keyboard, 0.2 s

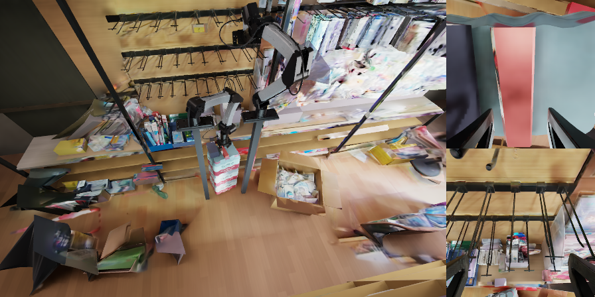R 112 428 1052, -14 55 82, 98 -2 18, 98. L 11 1167 885, 0 100 0, 91 0 41, 53. Camera 1234, 0 80 60, 100 0 0

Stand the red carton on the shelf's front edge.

L> f12 x1
